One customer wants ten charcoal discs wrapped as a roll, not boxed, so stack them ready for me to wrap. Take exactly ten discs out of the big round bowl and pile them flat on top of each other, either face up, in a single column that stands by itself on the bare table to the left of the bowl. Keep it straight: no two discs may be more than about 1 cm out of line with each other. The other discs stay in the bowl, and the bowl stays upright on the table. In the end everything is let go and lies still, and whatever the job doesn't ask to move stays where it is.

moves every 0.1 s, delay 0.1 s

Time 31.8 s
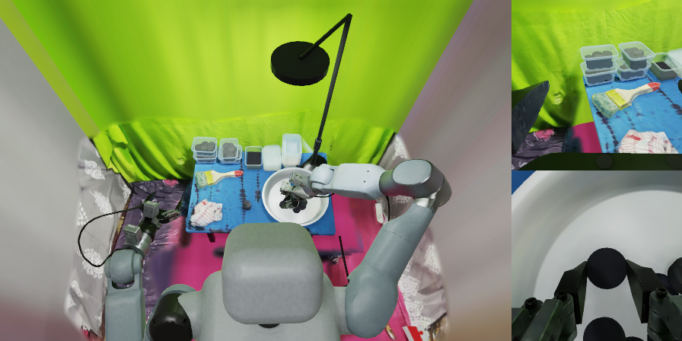C557 R524798397461591517530495595033e606669344 L422742382525527593596503473101e411756228

R499476500
R499477500
R499485500
R499494500
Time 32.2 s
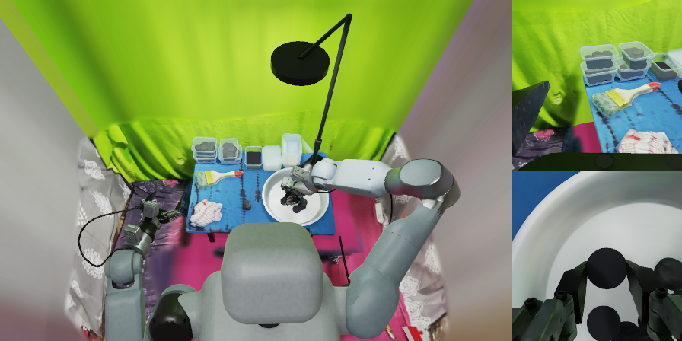C557 R524790397461591517530495595033e607665342 L422742382525527593596503473101e411756228

Re503503498
hold
hold
hold
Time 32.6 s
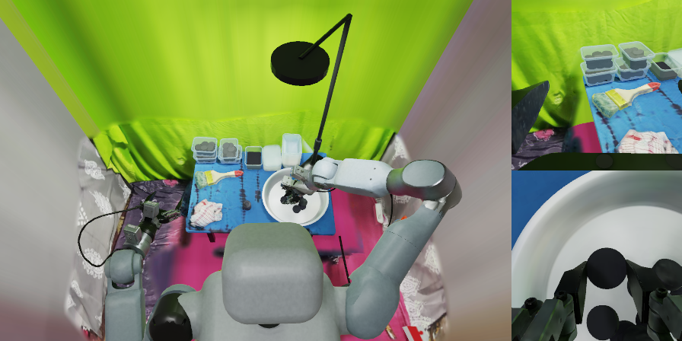C557 R524790397461591517530495595033e608665341 L422742382525527593596503473101e411756228

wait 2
R491496500
R481492500500501500500
R470488501
R465488501501502500500
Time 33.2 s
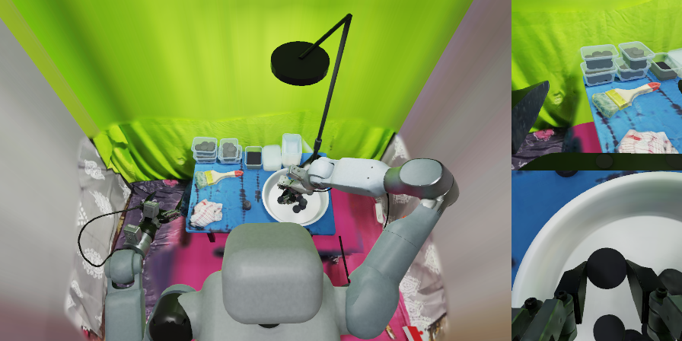C557 R518788396462591517531496595033e605664343 L422742382525527593596503473101e411756228

R463488501
R476493499
R476496500500501500500
R471498501500503500500e474493513
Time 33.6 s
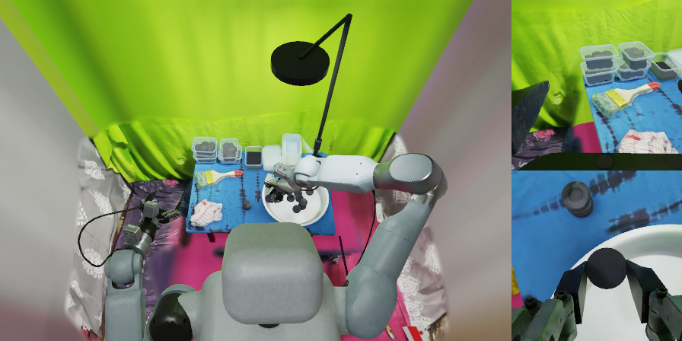C557 R507785396462591518534495594033e598663347 L422742382525527593596503473101e411756228

R461496500e467491515
R475497503501501499500
R478504504
R476509503500502500500
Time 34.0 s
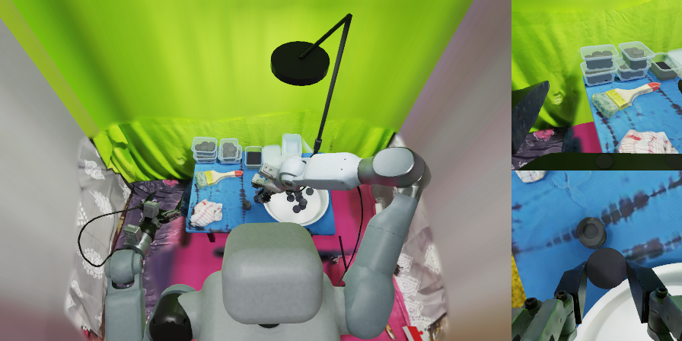C557 R495784396463591519536495593033e589661351 L422742382525527593596503473101e411756228

R475511500e475504512
R480509501500502500500e478501509
R488506503
R494508502
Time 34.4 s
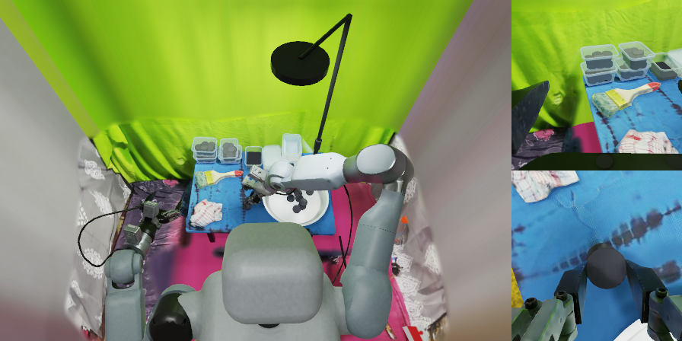C557 R486788396463591519537496593033e581663355 L422742382525527593596503473101e411756228

R497509502
R498510501
R499509502
R500508502
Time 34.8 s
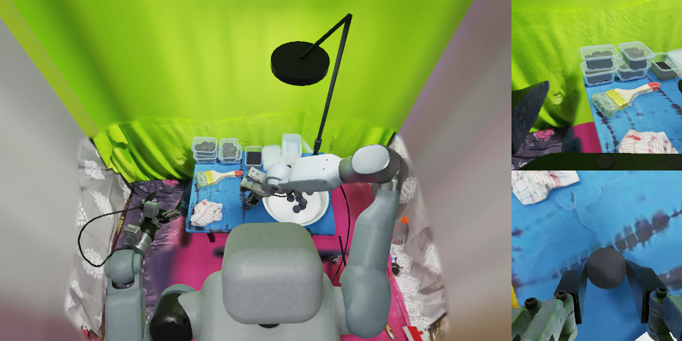C557 R485791396463591519538496593033e580665356 L422742382525527593596503473101e411756228

R500508502
R499508502
R500505502
R501502502500500500516
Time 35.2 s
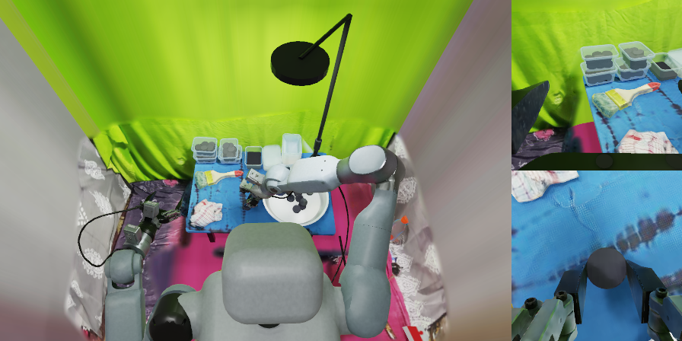C557 R484794395463591519538496593033e579667357 L422742382525527593596503473101e411756228

R501501502501500500516
R501501502501500500512
hold
hold
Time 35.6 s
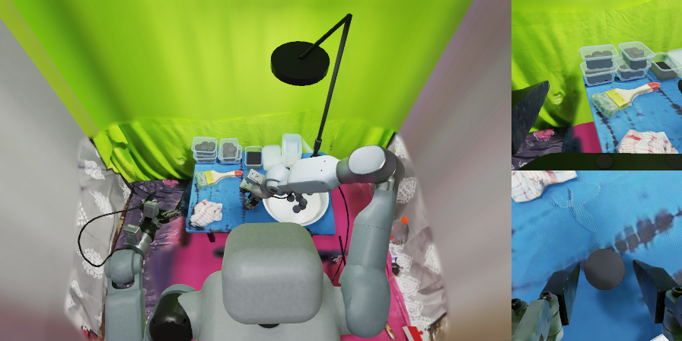C557 R484794396463591520538495593048e579667357 L422742382525527593596503473101e411756228

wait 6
R505491498
R510483497
R521480496500494498500
R529483494501489496500
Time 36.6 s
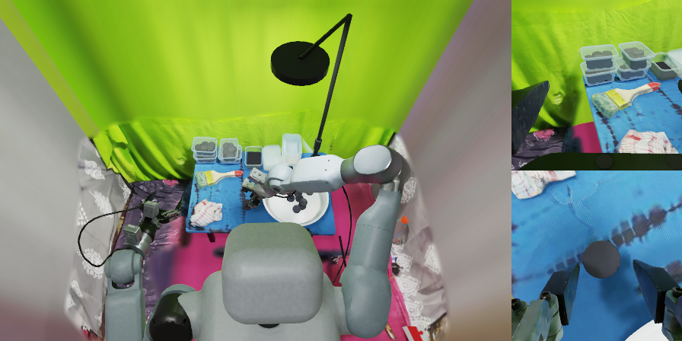C557 R489789395463591519534495594048e582663354 L422742382525527593596503473101e411756228

R529487497501490496500
R529490496501489496500
R533493496501487495500
R532495497501489496500
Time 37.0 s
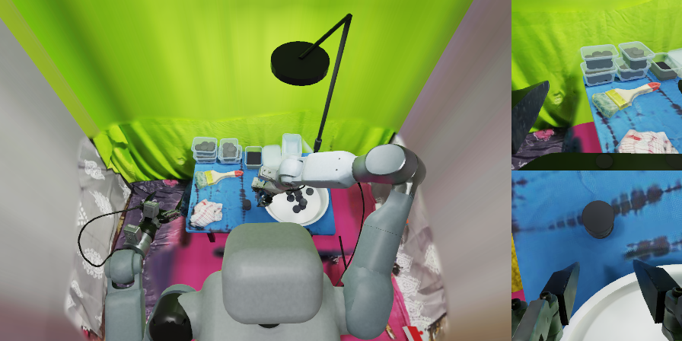C557 R502786393466593514517491598048e587657350 L422742382525527593596503473101e411756228

R532497498501489496500
R535498497501487495500
R532499498501489496500
R533500499502489496500
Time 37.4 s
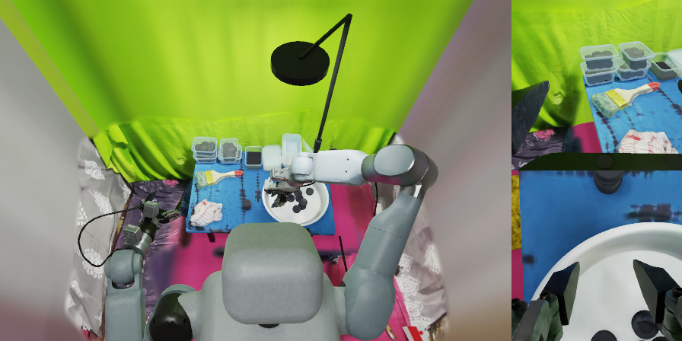C557 R515785392469595510499489599048e590653346 L422742382525527593596503473101e411756228

R536501498502488495500
R532501498501489496500e512499492
R529502498501490496500e513502494
R526503498501491497500
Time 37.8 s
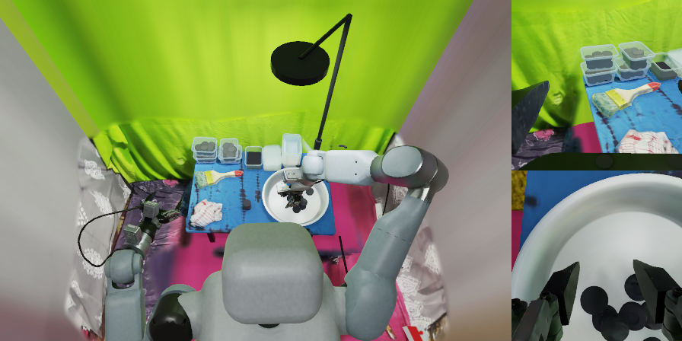C557 R528786391474596508481487597048e593651344 L422742382525527593596503473101e411756228

R522504498500491497500
R519503499500493497500
R513501501501496498500
R510502500500497499500
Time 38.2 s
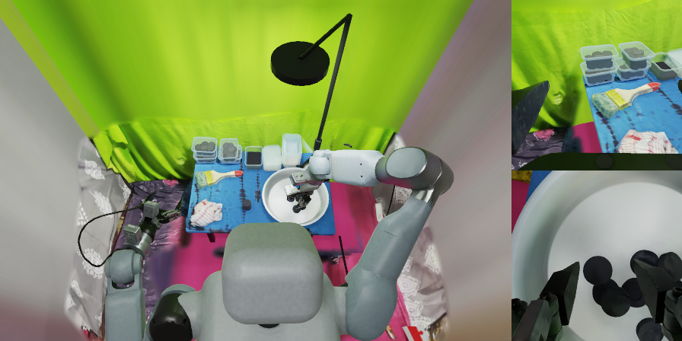C557 R536788390477597506471488595048e595652343 L422742382525527593596503473101e411756228

R508503500
R508504500500499499500
R507504499
R506504499500498500500e507505499
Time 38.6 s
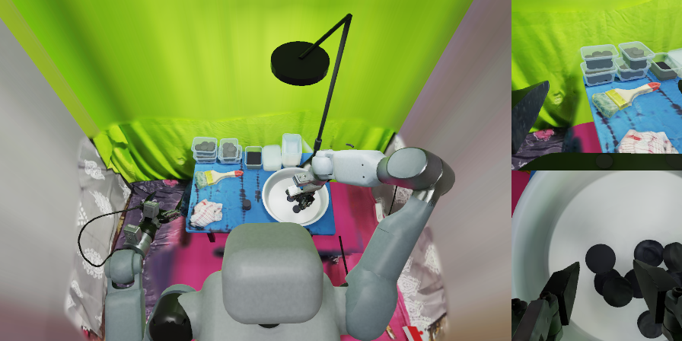C557 R539789390477597505469488594048e596652342 L422742382525527593596503473101e411756228

R506504499e507505499
R505503499500499500500
R503501500
hold
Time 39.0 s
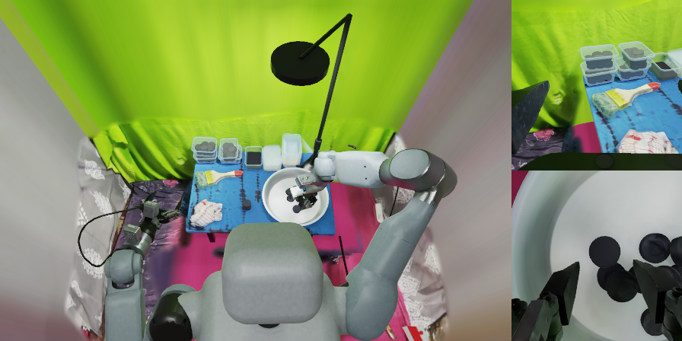C557 R541791390478597505467488594048e598653342 L422742382525527593596503473101e411756228

hold
hold
R498505500
R496511500501499500500
R496517499501499499500
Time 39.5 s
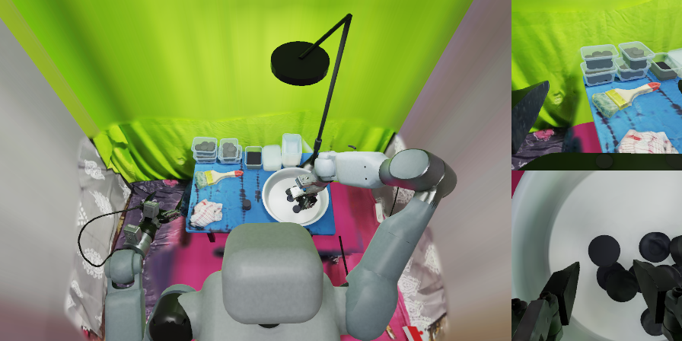C557 R541793390477597505467487593048e597654343 L422742382525527593596503473101e411756228

R495518499501500499500
R496515499
R497512500
R498510501
